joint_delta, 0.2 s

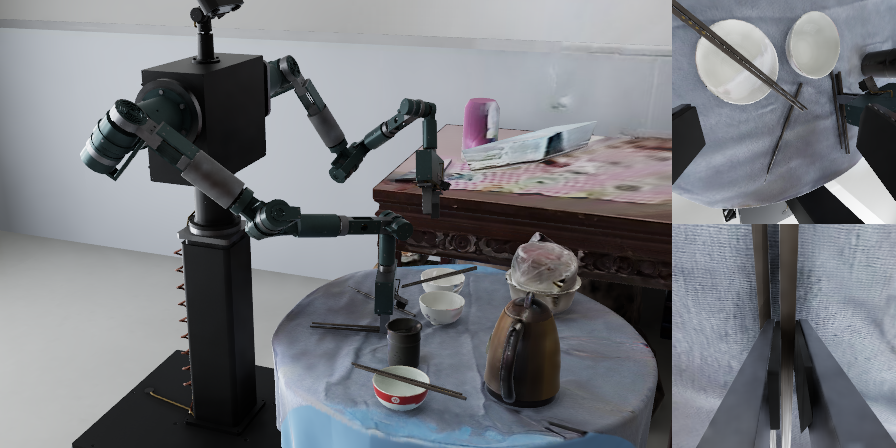R joints -41 105 36 -38 31 82 32, 466 -7 23, 0 0 -100, 22 -98 0, 6. L joints -115 -70 115 -111 -49 98 -41, 506 281 239, 17 -45 -88, -5 -89 45, 80. Camera 943 -1677 929, -32 88 -34, 94 34 0

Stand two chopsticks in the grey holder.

R505458479378507549551494
